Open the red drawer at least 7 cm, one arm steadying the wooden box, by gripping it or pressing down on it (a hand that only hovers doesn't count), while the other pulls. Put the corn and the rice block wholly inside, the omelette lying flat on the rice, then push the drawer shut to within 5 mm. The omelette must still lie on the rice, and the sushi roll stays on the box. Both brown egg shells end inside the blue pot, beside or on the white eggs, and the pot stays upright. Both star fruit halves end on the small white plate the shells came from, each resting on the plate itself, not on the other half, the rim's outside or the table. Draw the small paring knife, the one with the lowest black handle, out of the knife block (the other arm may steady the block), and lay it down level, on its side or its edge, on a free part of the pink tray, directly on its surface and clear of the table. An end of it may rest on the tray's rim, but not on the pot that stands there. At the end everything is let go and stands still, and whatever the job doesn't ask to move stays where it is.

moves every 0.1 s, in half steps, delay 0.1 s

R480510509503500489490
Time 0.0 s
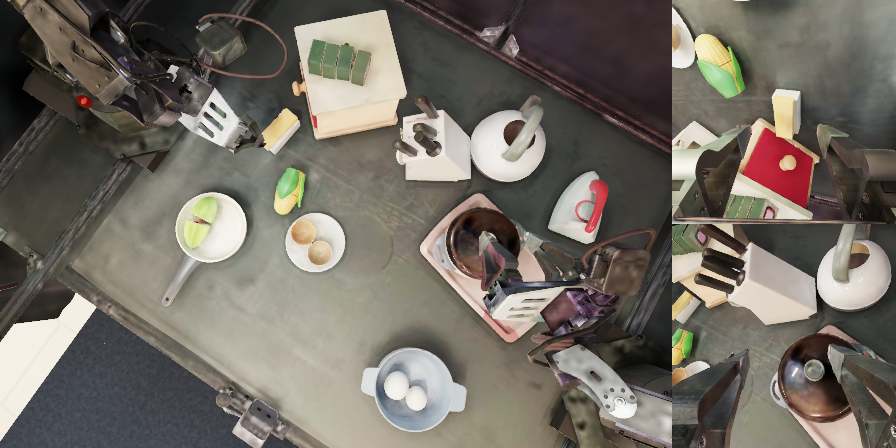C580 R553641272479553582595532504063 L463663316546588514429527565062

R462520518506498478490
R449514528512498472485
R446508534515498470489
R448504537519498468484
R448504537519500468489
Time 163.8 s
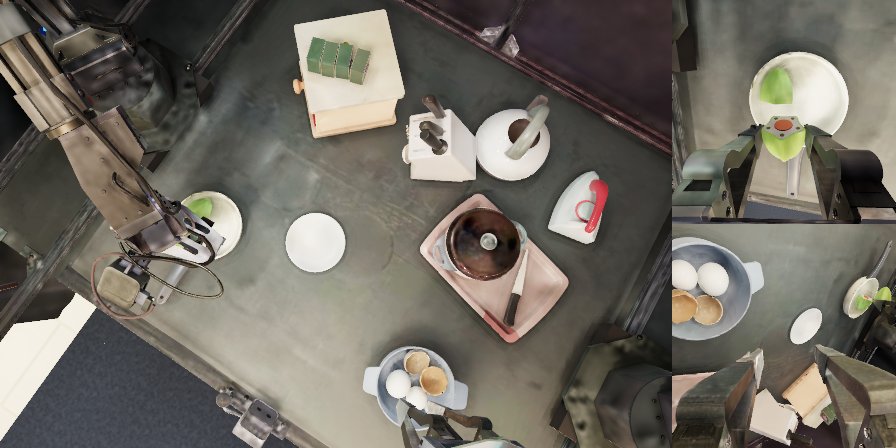C580 R522639219452582530419445519041 L441666276488599507589514456036

L630510461
L659518467
L671524479
L664528495
L638528507
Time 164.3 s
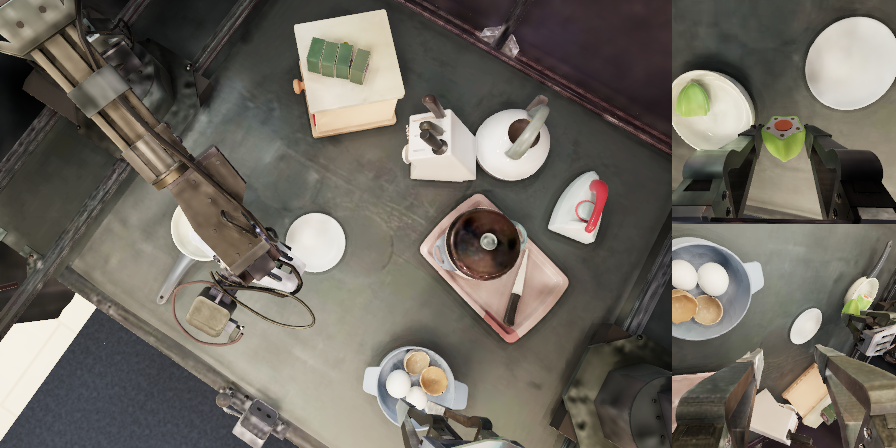C580 R522639219452582530419445519041 L471668269488599507589514456036

L594520510
L546512508
L515504503
hold
hold
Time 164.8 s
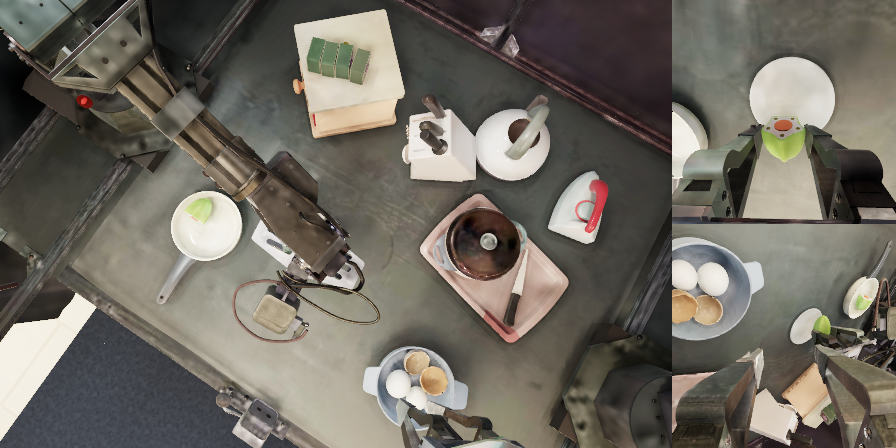C580 R522639219452582530419445519041 L486672270487599507589514457036

hold
L498510504
L492518507502502503500
L492526510
L492532510
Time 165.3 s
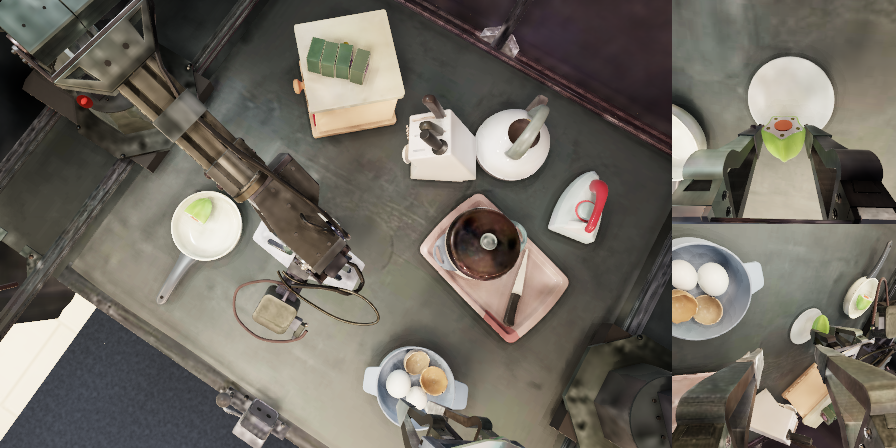C580 R522639219452582530419445519041 L486673270487599507588515456036

L492534507
L495534507
L497526506500498500500
L498516504
L498510504
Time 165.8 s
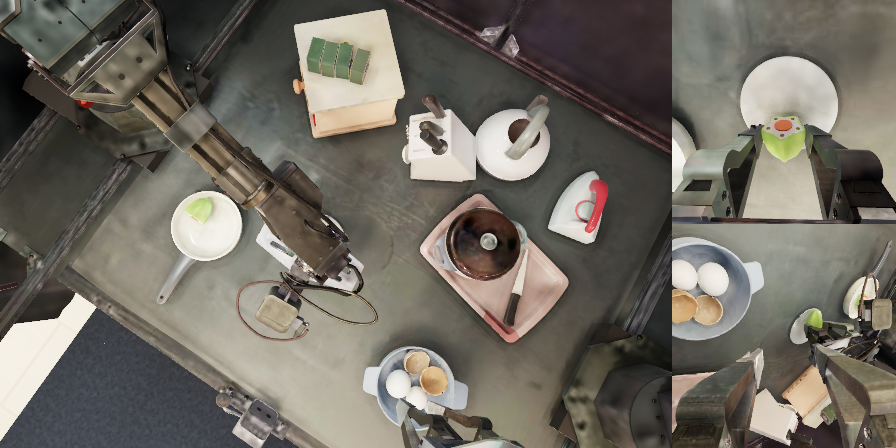C580 R522639219452582530419445519041 L487678269487599507588514455036

L494508506
L495506507
L495506507
L495504507500498500514
L497504506500498500511
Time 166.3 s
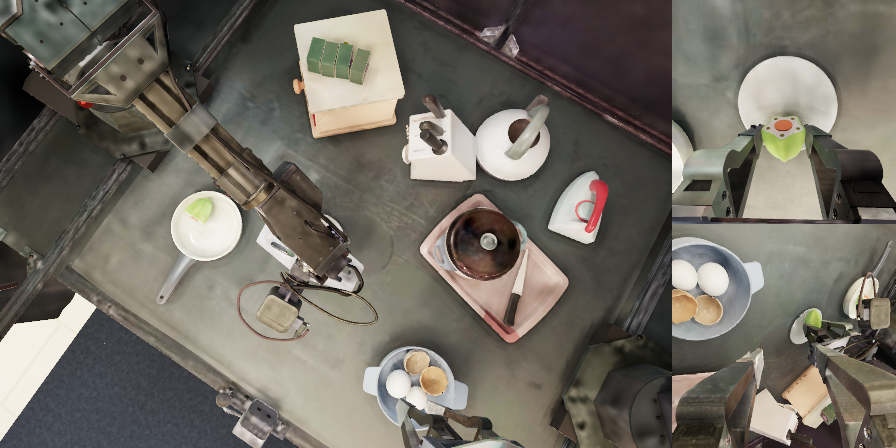C580 R522639219452582530419445519041 L487679270487599507588514455038

L498500504500500500506
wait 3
L503488498
L504480495496500498500
L506472494
L508466493
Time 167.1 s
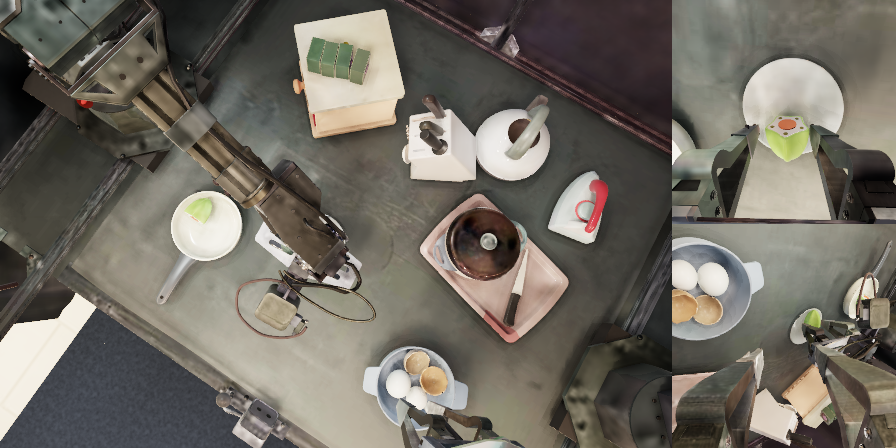C580 R522639219452582530419445519041 L486679270487599507588515456047

L507466496
L507464496
L509462492
L509462492
L509462492
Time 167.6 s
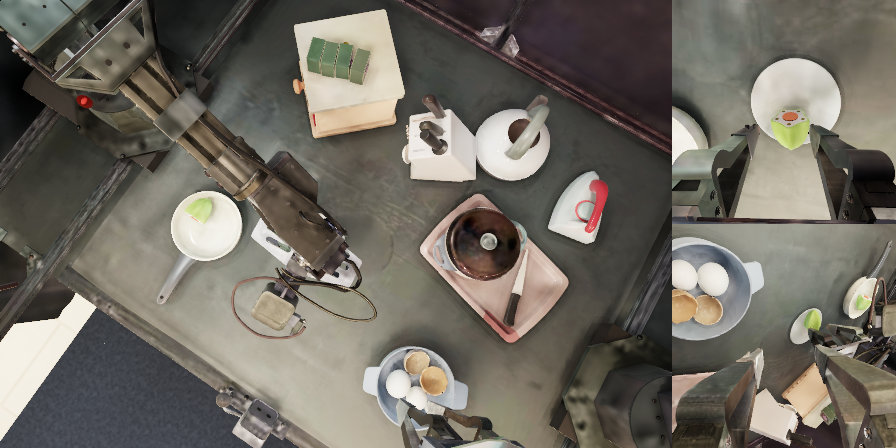C580 R522639219452582530419445519041 L485674271487599507588515456047

L510464494
L509470495499500498500
L505480497
L505484497
L507486496
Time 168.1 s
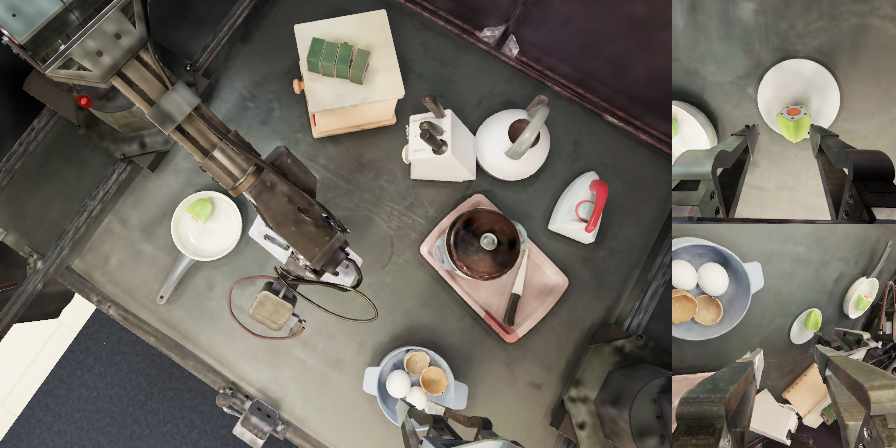C580 R522639219452582530419445519041 L485670271486599508588516456047

L507488496
L509488495
L507490496
L509490495
L507490496
L505494497
L503496498
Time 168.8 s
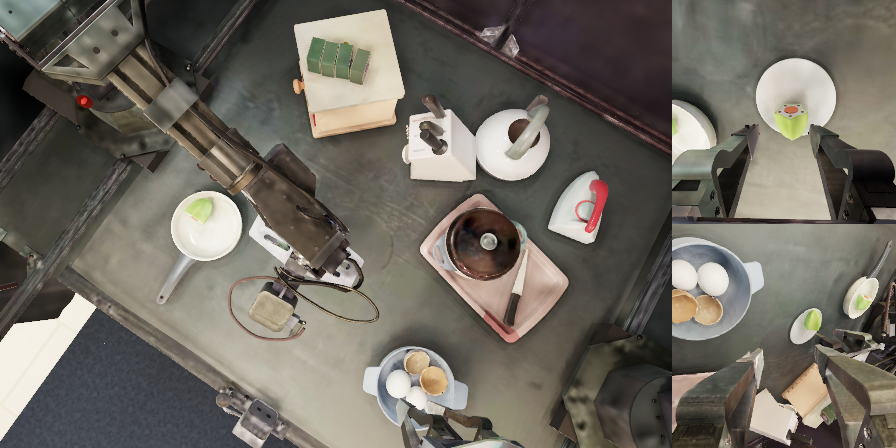C580 R522639219452582530419445519041 L486669270487599507588515456047

hold
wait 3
L488498500
L459496501
L415496506
L373498512502504503500
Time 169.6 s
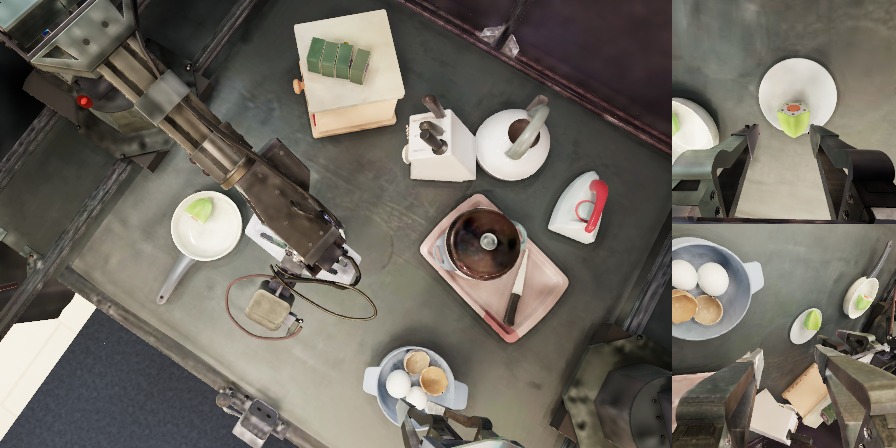C580 R522639219452582530419445519041 L483667271488599506589513457047

L346502523503506505500
L336508540503504505500
L342516555503502505500
L359522564505502504500
L385526560505502504500
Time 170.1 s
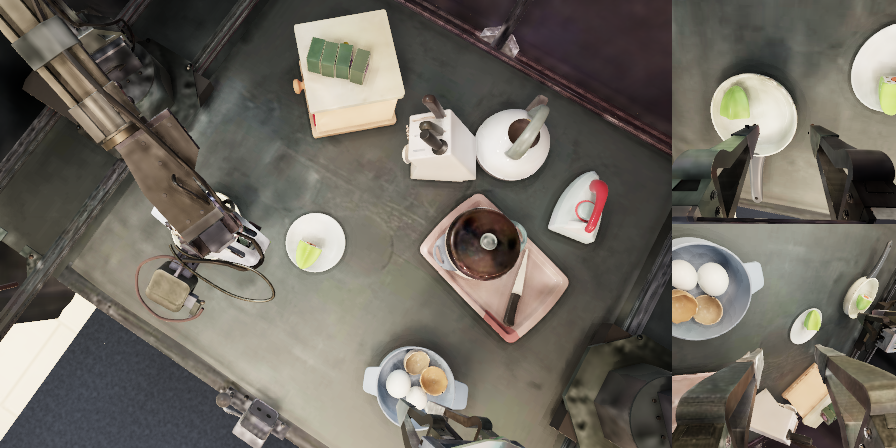C580 R522639219452582530419445519041 L456665276487599506588514455047

L423524547505502504500
L457520530505502504500
L478516518505500504500
L486514513506500503500
L488514512506500503500
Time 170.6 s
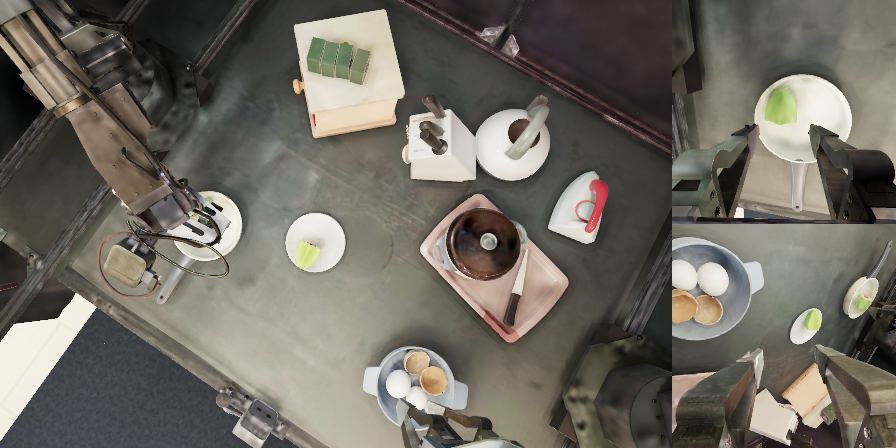C580 R522639219452582530419445519041 L442667283487599506588514454047

L488514512506500503500
L487514510505502504500
L491512508
L494510506
L497506502
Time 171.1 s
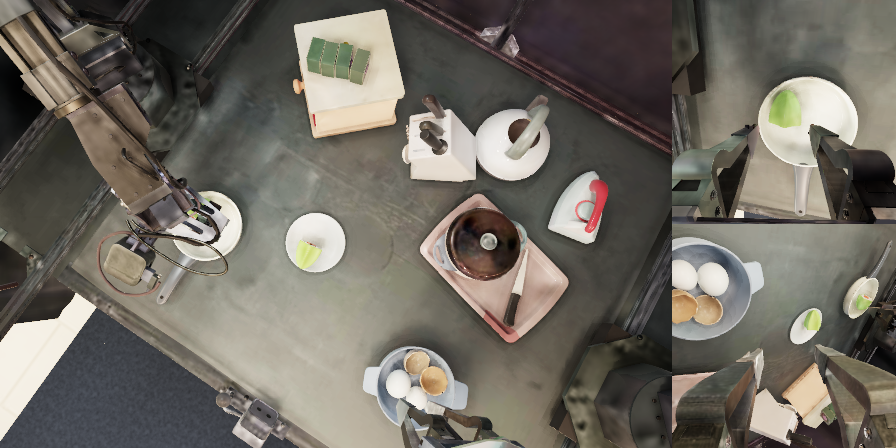C580 R522639219452582530419445519041 L441668284486599507588515455047

L500504500
hold
hold
hold
hold
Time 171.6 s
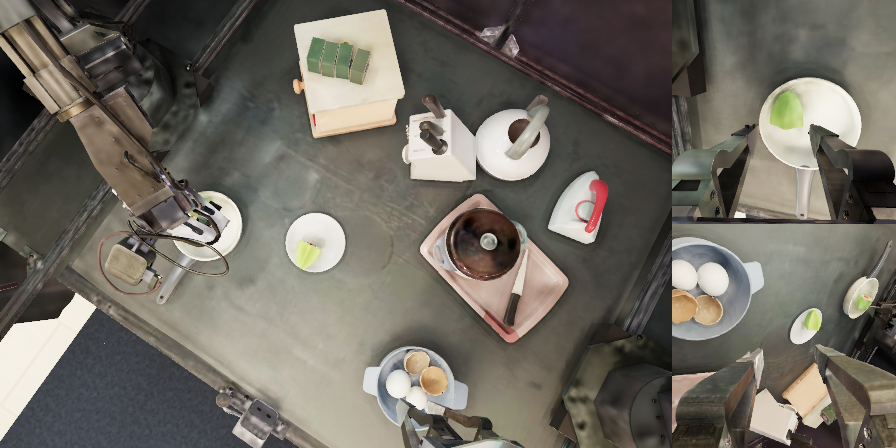C580 R522639219452582530419445519041 L440669284486599508588516455047

L497510502503500501505
L492518507504500502505
L494524506
L498528504
L498530501
L500530500
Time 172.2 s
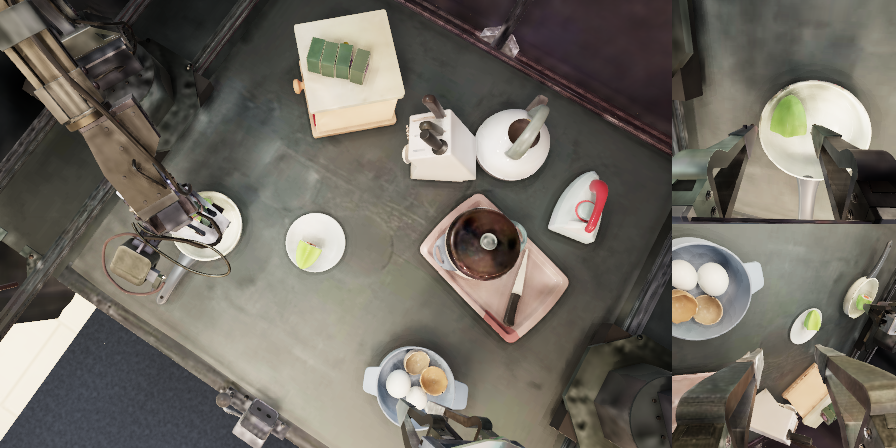C580 R522639219452582530419445519041 L439673285485598509588518455051

L499530503
L498528501
L502518496
L507510492496500498500
L507506492
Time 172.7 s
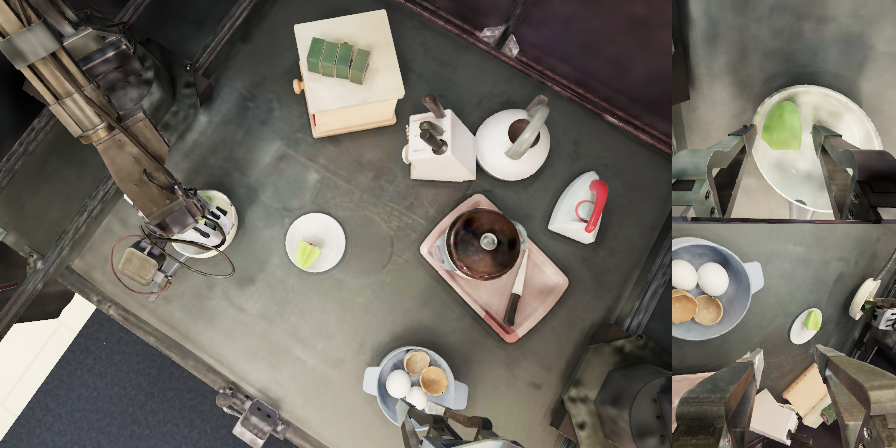C580 R522639219452582530419445519041 L439678285484598509587518455052

L507506492
L507506492
L506506494
L506506494
L506506494
L508504493
L505504493
L505504493496498498495
L506504494498498497495
L506504494498498497495
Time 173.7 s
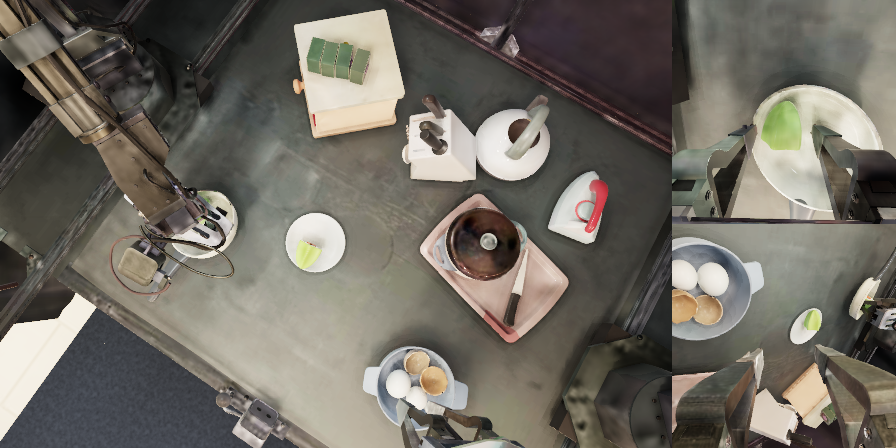C580 R522639219452582530419445519041 L439678285484598509587518455051

L506504494498498497493
L507504496498498497493
L507502496498498497493
L507502496498498497493
L506502499499500498493
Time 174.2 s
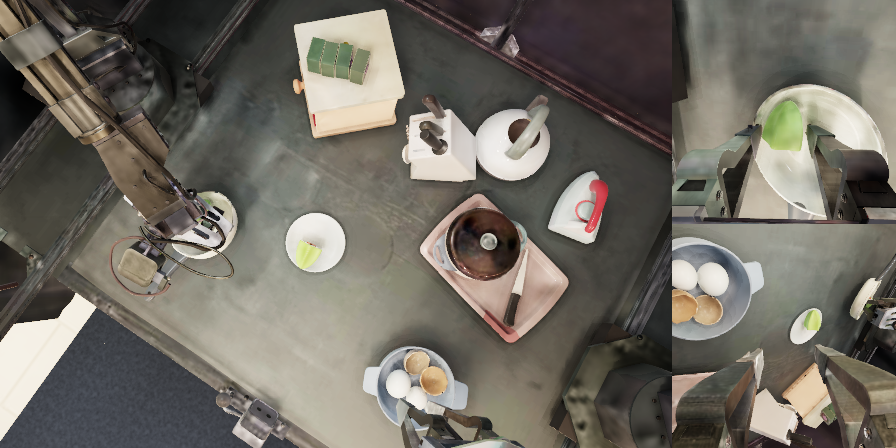C580 R522639219452582530419445519041 L439678284485598509587518455042

L503500498499500498493
L504500500499498498493
L503500498499498498493
L504500500499500498495
L503500501500500500506
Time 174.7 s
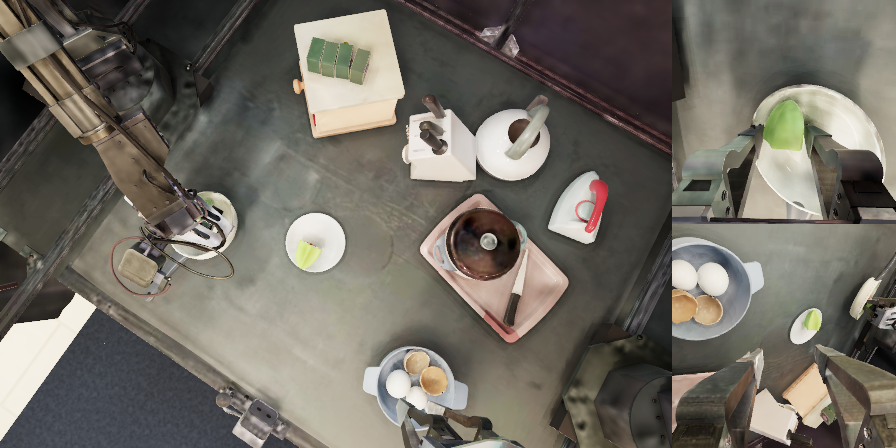C580 R522639219452582530419445519041 L439679284485599508588517455037

L504492495499500498500
L507482492495500496500
L507472492
L505464493
L504462495
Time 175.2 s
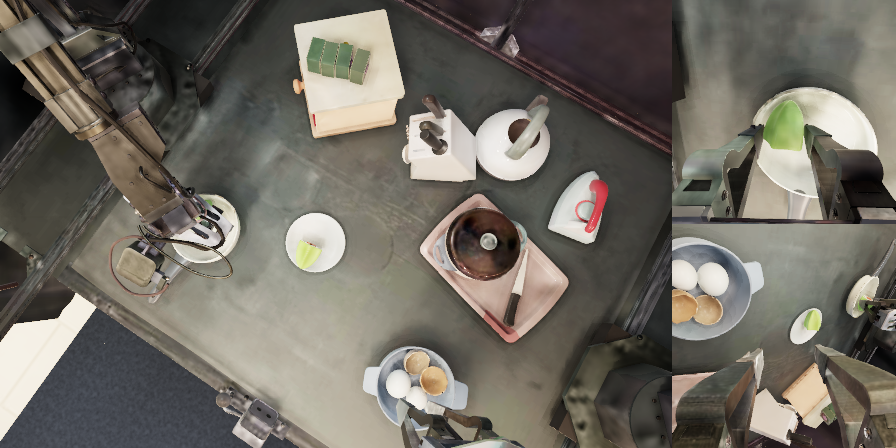C580 R522639219452582530419445519041 L440677284487599507587515454037

L505462493
L504462491
L502462492
L502460492
L503460494
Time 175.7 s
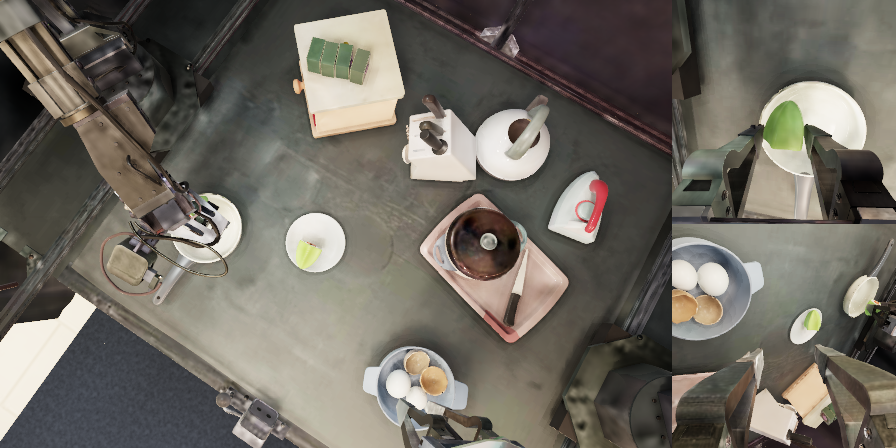C580 R522639219452582530419445519041 L440671284486599508587516454037

L501470495498498501500
L499480498501498502500
L499486498
L500488496
L503488494
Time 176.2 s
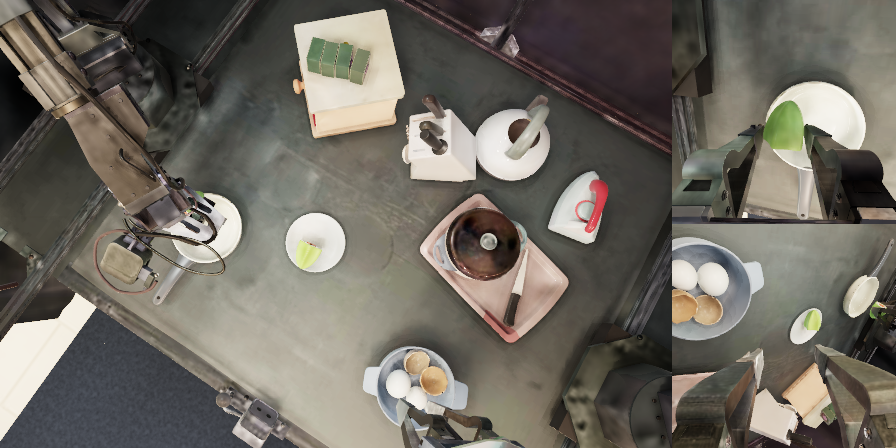C580 R522639219452582530419445519041 L439668285485599509587517455037

L503488494
L502488492
L502490492
L503492494
L502494496
L501496497
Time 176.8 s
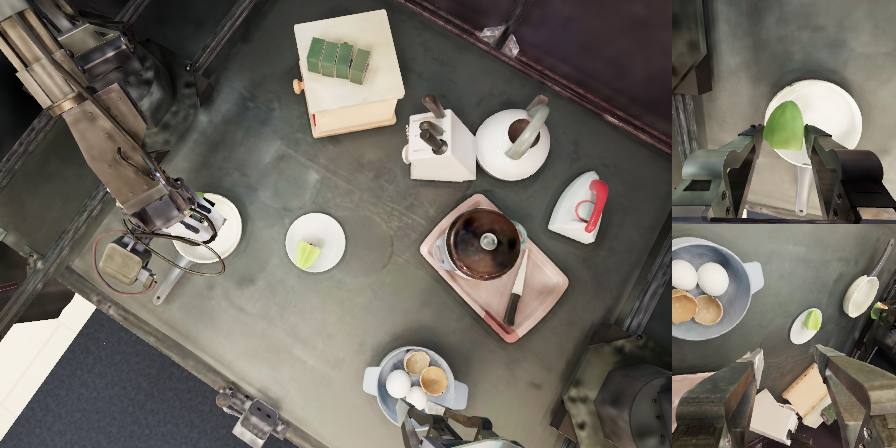C580 R522639219452582530419445519041 L440666284486599508588516455037

hold
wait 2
L509498495
L537496481
L576494467
L617494462
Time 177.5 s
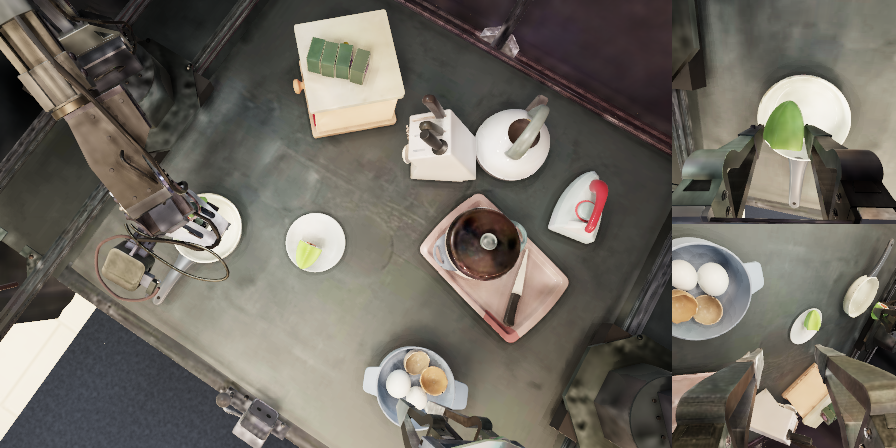C580 R522639219452582530419445519041 L442665282486599507588516455037

L648498464
L666504475
L668510490
L655514504
L626516514
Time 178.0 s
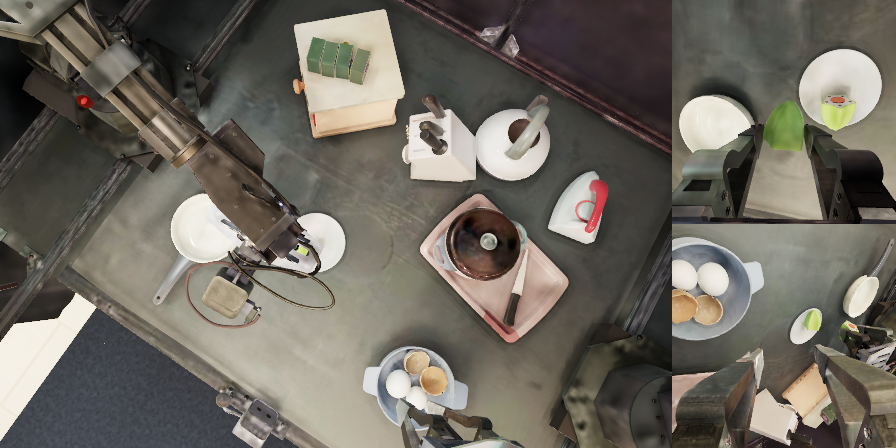C580 R522639219452582530419445519041 L476665275486599507588516455037

L582512514
L542506508
L515502503
hold
hold
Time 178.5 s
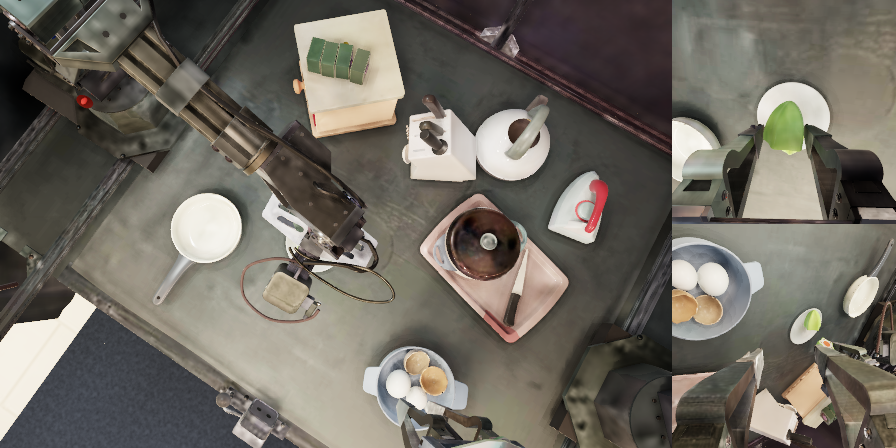C580 R522639219452582530419445519041 L490666276486599507588516456037

hold
hold
hold
hold
L498510504501500502500
L494520506
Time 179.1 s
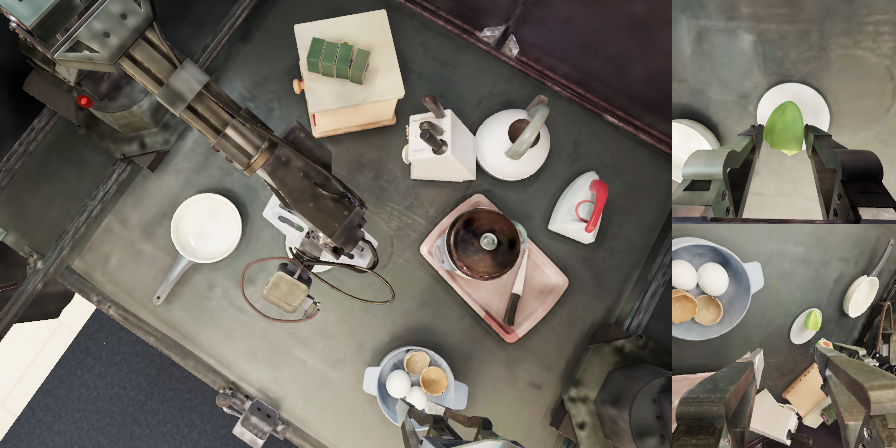C580 R522639219452582530419445519041 L490667277486599508588516455037

L492528507
L492534507
L492536507
L492536507
L492536507
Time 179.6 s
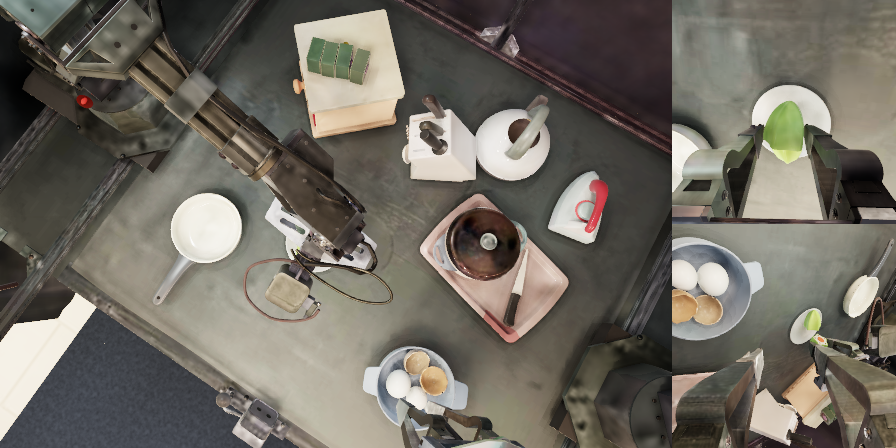C580 R522639219452582530419445519041 L490671276486599508588516455037

L492534507
L492534507
L492534507
L494526506
L498516504
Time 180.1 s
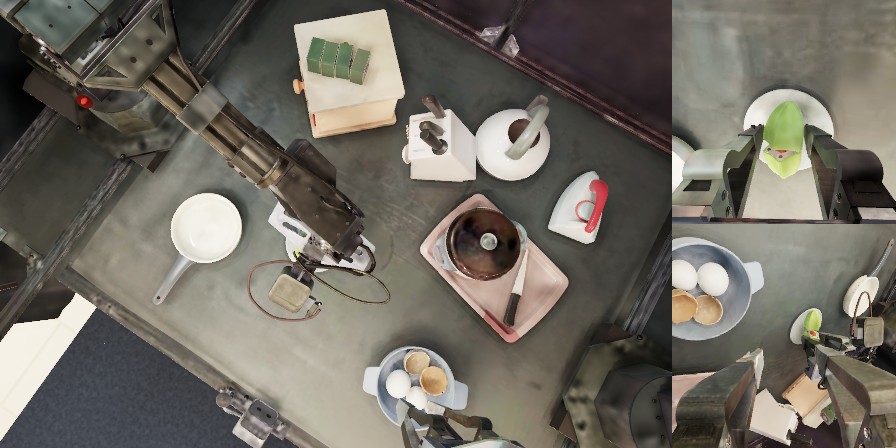C580 R522639219452582530419445519041 L490677276486599508588516455037

L496510505
L498506504
L498504504
L498502504
L498502504497500499514
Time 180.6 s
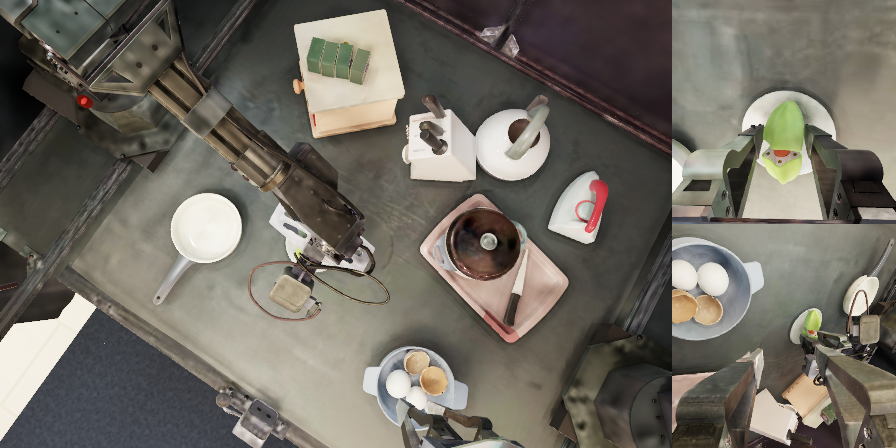C580 R522639219452582530419445519041 L490679276485599508588517455037

L498502504497500499511
L497502506500498500506
L499498505
L497496502
L498496501
